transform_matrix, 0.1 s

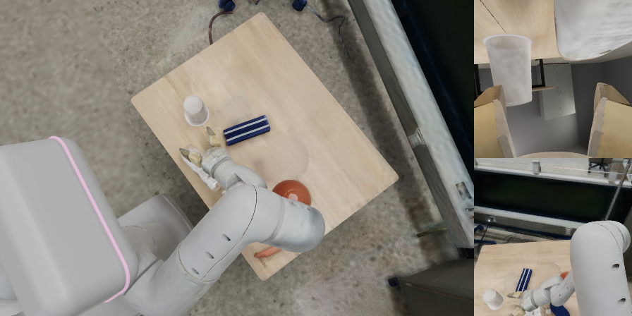R 333 207 97, -18 90 -40, -98 -15 10, 93. Camera 294 -117 1394, 10 15 -98, 84 -55 0
matrix: -0.032 -0.984 -0.177 0.333 -0.407 -0.149 0.901 0.207 -0.913 0.101 -0.395 0.097; gripper: 0.093

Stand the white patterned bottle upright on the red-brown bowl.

matrix: 0.038 -0.969 -0.246 0.302 -0.604 -0.218 0.767 0.169 -0.796 0.120 -0.593 0.088; gripper: 0.094
